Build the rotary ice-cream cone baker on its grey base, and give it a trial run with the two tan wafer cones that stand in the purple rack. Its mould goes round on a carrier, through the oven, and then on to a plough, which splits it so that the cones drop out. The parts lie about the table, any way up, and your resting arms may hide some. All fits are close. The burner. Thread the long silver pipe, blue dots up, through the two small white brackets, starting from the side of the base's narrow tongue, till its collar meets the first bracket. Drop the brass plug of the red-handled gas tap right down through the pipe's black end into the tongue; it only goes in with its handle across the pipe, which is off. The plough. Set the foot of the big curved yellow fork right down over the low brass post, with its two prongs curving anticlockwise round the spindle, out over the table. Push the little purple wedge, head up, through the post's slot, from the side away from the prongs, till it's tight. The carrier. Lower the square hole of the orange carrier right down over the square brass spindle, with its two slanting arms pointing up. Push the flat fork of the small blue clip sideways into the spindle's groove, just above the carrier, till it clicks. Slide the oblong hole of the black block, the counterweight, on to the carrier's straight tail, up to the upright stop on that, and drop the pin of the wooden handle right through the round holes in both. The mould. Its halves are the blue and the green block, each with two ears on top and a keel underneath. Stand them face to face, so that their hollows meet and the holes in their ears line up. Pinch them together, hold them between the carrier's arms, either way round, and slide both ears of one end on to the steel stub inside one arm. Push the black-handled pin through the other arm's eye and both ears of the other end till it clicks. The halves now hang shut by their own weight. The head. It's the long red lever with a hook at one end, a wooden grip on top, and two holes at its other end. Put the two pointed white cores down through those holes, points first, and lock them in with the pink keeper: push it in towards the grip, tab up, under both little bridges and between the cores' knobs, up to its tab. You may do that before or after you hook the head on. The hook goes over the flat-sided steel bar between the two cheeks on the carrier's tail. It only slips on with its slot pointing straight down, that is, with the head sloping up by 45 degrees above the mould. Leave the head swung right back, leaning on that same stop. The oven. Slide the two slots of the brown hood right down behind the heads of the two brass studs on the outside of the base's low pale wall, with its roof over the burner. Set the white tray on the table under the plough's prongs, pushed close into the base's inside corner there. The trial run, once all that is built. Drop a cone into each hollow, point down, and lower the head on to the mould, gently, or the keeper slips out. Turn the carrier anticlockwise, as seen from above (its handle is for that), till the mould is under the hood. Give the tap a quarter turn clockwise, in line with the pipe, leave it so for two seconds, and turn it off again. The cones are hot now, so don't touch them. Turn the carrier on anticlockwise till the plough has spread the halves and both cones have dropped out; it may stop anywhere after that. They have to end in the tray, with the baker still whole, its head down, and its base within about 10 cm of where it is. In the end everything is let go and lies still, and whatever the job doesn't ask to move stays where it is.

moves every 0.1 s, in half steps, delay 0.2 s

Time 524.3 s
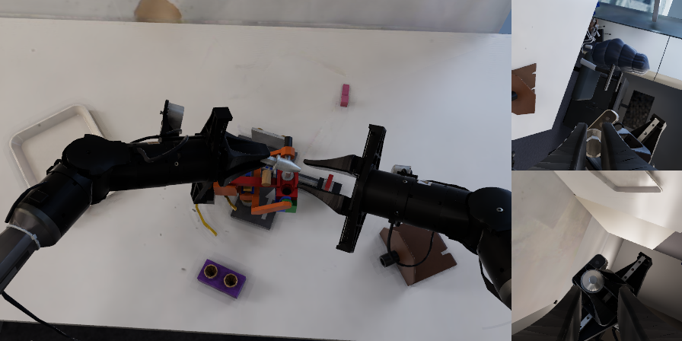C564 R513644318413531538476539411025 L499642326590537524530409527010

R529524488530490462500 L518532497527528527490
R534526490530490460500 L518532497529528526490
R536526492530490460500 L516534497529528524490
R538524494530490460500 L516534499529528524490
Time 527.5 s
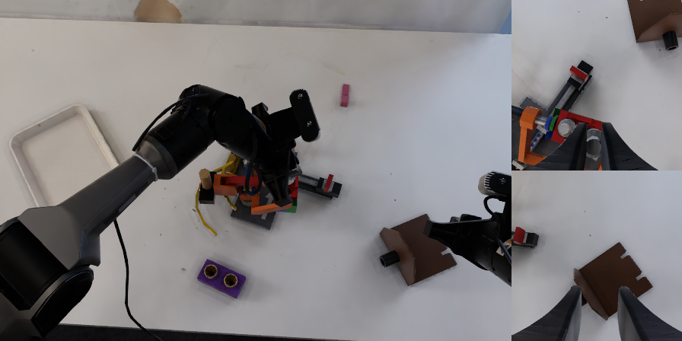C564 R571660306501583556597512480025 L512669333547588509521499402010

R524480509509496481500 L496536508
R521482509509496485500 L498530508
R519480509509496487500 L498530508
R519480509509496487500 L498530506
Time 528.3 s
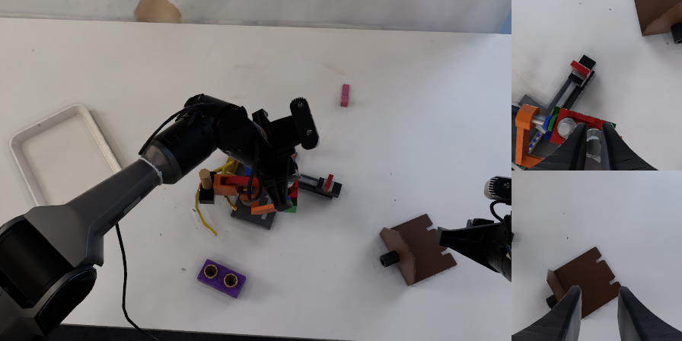C564 R577659305510582556599500483025 L512674333546588510521500402010

R503482512510498495500 L498518504
R503484512510498497500 L498518504
R503484512510500497500 L498516504
R501484512510500497500 L498516504
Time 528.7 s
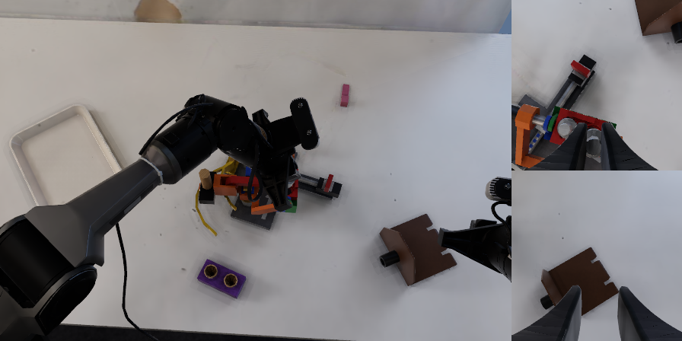C564 R577659305511582556599499483025 L512674333546588510521500402010

R503484512510500497500 L498516504
R503484512510498497500 L498516504
R503486512508498498500 L498516504
R501486512508498498500 L498516504
R503486512508498498500 L498514504
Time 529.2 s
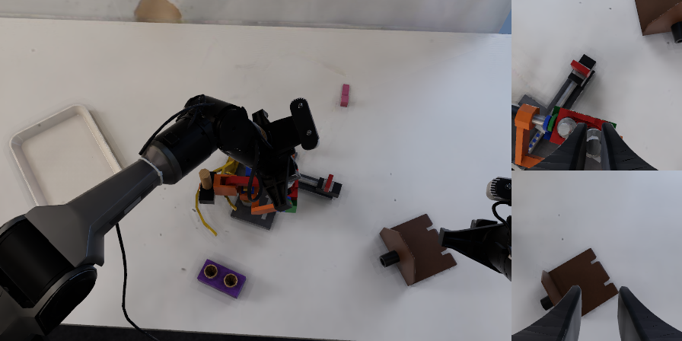C564 R577659305511582557599499483025 L512674333546588510521500402010

R503486512508500498500 L498510504
R501486512508500498500 L500504502
R501486512508500498500
R501486512508498498500
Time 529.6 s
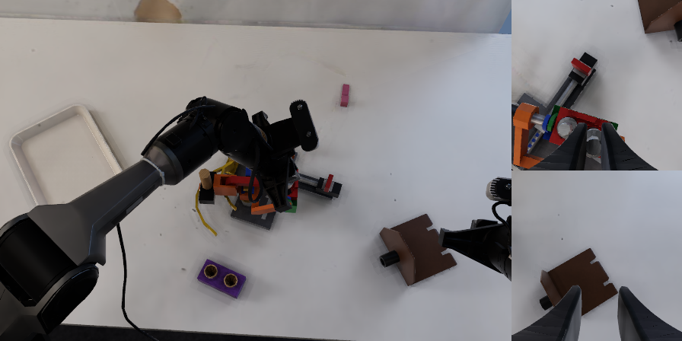C564 R577659305511582557599499483025 L511676334546588510522500402010

R503486512508498498500
R503486512508498498500
R501486512508498498500 L498506502
R503486512508498498500 L500508502
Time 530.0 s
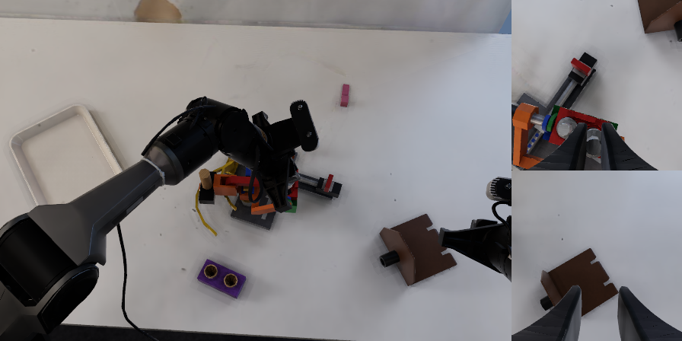C564 R577659305511582557599499483025 L512676333546588510522500402010

R501486512508498498500 L500510502
R501486512508498498500 L500512502
R501486512508500498500 L500514500
R501486512508500498500 L500514500
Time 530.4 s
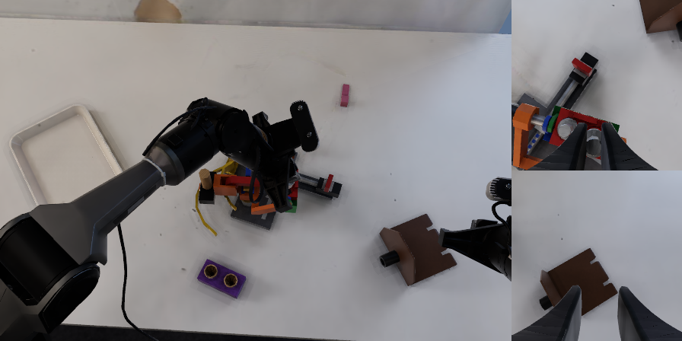C564 R577659305511582557599498484025 L512677334546588511522500403010

R501486512510500497500 L500514500
R503486512508498498500 L500512500
R503486512508498498500 L500512498
R501486512508498498500 L500512498
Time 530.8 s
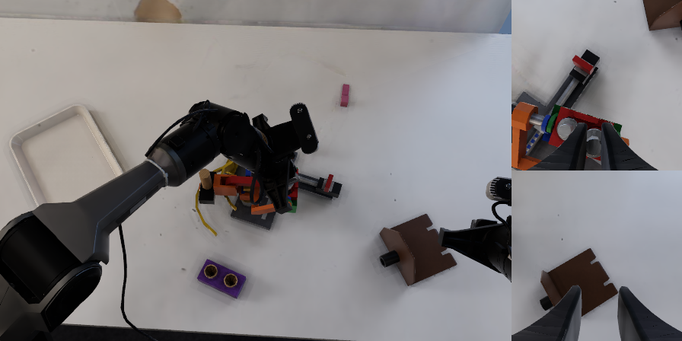C564 R577659305511582557599499483025 L512679334545589511522501403010

R501486512508498498500 L500512498
R501486512508498498500 L502510498
R501486512508500500500 L502510498
R501486512508498500500 L502512498
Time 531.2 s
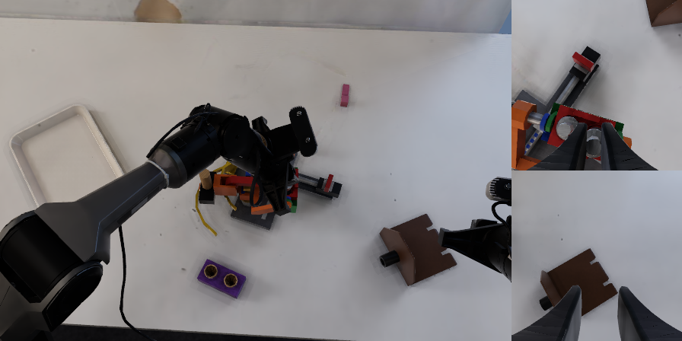C564 R577659305511582557599498483025 L511681334545589511522501402010

R501486512508498500500 L502512498
R501486512508498498500 L502512498
R501486512508500498500 L502508498
R501486512508500498500 L502506498
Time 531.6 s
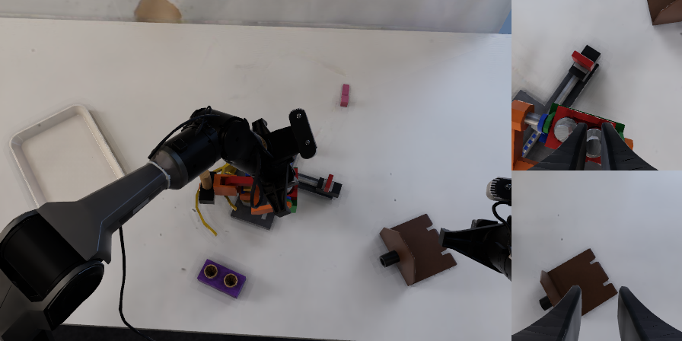C564 R577659305511582557599498484025 L511683334545589511522501402010

R501486512508500498500
R503486512508498498500
R503486512508498498500
R503486512508498498500
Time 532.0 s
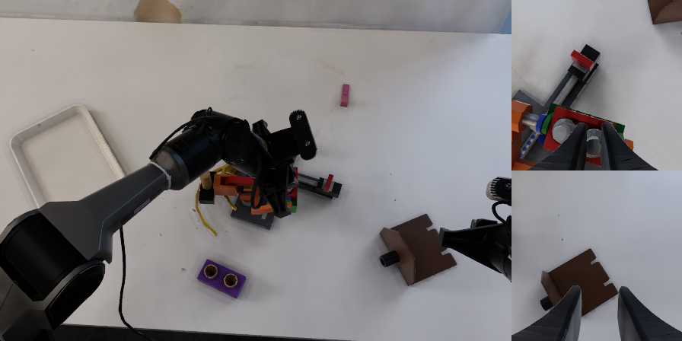C564 R577659305511582557599499483025 L511683334545589511522501402010

R503486512508498498500
R501486512508500498500
R501486512508500498500
R501486512508500500500
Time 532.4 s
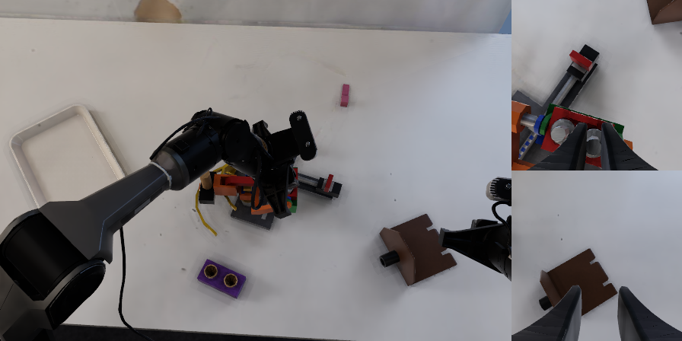C564 R577659305511582557599498484025 L512683334545588511522501402010

R503486512508498498500
R501486512508498498500
R501486512508498498500
R501486512508498498500 L498506500
